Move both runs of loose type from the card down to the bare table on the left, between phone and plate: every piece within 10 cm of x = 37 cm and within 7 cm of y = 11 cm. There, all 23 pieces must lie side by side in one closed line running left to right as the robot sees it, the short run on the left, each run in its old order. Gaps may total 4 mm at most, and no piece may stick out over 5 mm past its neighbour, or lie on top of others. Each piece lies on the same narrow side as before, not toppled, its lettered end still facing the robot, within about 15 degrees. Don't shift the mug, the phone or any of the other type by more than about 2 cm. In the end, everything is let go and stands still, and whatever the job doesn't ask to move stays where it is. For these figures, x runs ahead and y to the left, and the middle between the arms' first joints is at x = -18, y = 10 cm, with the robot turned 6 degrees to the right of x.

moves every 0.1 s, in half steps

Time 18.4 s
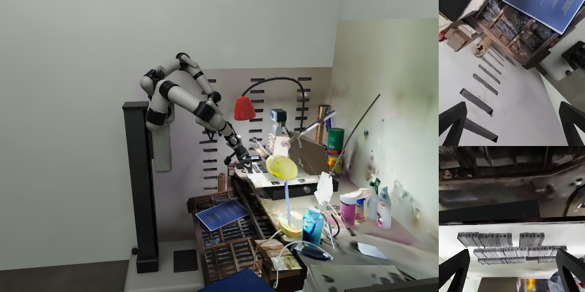C520 R542687674550587505490500600086e483590607 L494665736500600501440501420089e445550748

R500500484500498500507
R502498488
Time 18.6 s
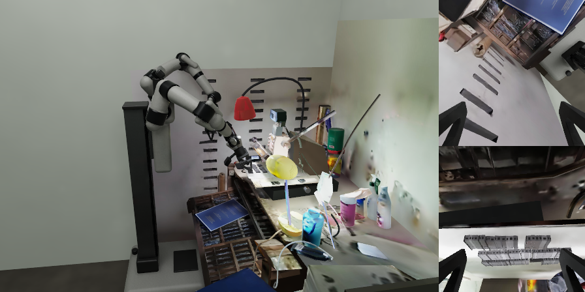C520 R542687672549587505490500600089e483590607 L494665736500600501440501420089e445550748

R501500494
R502504500
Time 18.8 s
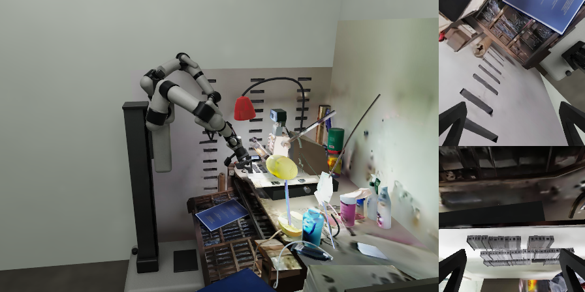C520 R542687672550587505490500599089e483590606 L494665736500600501440501420089e445550748

R500508500
R502508498
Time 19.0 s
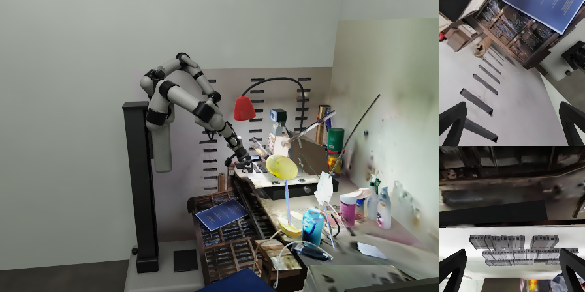C520 R543687671550586504490501599089e483590606 L494665736500600501440501420089e445550748

R498508502
R497508504
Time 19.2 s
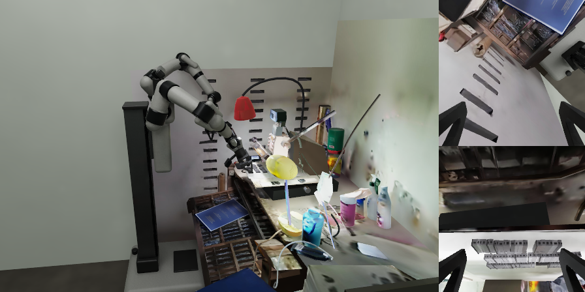C520 R543688671550587504490501599089e483591606 L494665736500600501440501420089e445550748

R499508506
R499506504
